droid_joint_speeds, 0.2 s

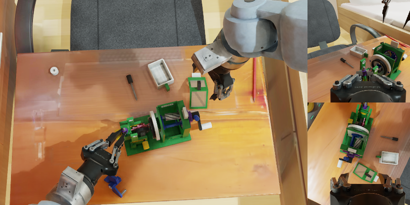R joints 29 50 -89 94 17 -18 -46, 445 -135 156, 2 17 -99, 88 46 9, 72. L joints 87 -71 -13 -105 -2 9 11, 356 59 97, 72 -49 -49, -56 -83 0, 10. Camera 102 -2 1099, 31 -2 -95, -5 -100 0

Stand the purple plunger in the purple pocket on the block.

[0.00, 0.00, 0.00, 0.00, 0.00, 0.00, 0.00, 0.31, -0.01, 0.00, 0.00, 0.04, 0.00, -0.03, 0.00, 1.00]
